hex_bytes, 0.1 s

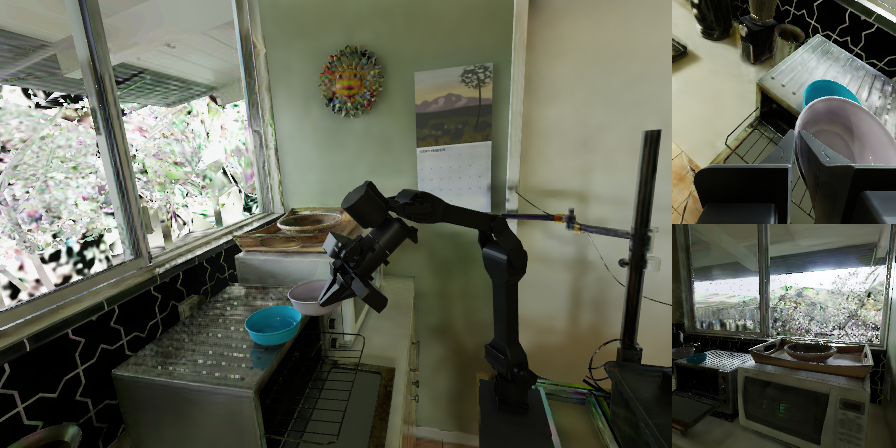R -40 268 554, -74 66 -12, -34 -21 91, 2. Camera 624, -2 22 98, 100 7 0

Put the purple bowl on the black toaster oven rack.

7B27E47BA7F67DC7E3FFF
